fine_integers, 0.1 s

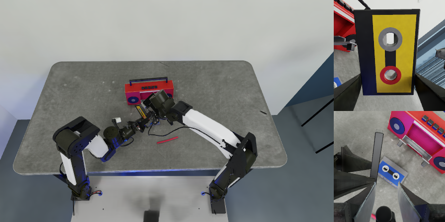R 301 -8 216, 50 38 -78, 72 -68 13, 27. L 312 37 143, 69 -73 0, -46 -44 77, 64. Camera -199 -42 981, 56 -3 -83, -1 -100 3
30127,-801,21582,-25810,-11801,-9650,2669,31155,3675,14316,16912,568,11200,6388

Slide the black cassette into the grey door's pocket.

29908,-914,22190,-25763,-10813,-9296,2686,31358,2904,14003,16933,592,11217,2313
